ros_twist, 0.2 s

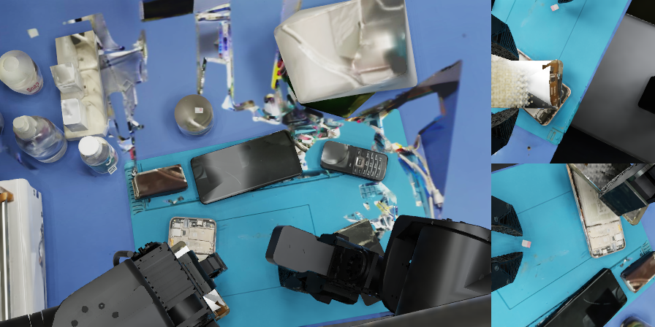R 192 -37 33, 20 38 -90, 88 -47 -1, 22. L 178 115 74, 0 0 -100, -42 91 0, 61. Camera 162 34 993, 19 -3 -98, -18 -98 0

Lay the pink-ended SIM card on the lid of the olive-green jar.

right_twist: {linear: {x: 0.000, y: 0.003, z: 0.002}, angular: {x: 0.00, y: 0.00, z: 0.00}}
right_gripper: {position: 0.022}
left_twist: {linear: {x: 0.000, y: 0.000, z: 0.000}, angular: {x: 0.00, y: 0.00, z: 0.00}}
left_gripper: {position: 0.049}
